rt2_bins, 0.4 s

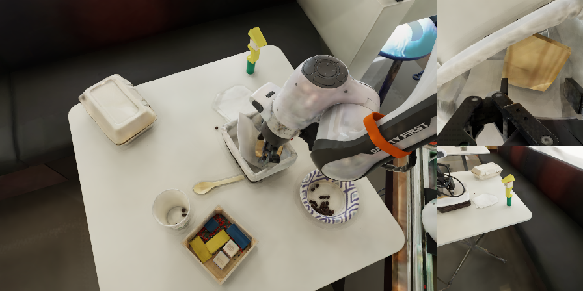R 506 -54 69, 18 -2 -98, -24 97 -6, 65. Camera 518 292 755, 14 -43 -89, -96 -28 -1

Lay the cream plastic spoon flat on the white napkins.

0 128 128 128 128 128 128 65
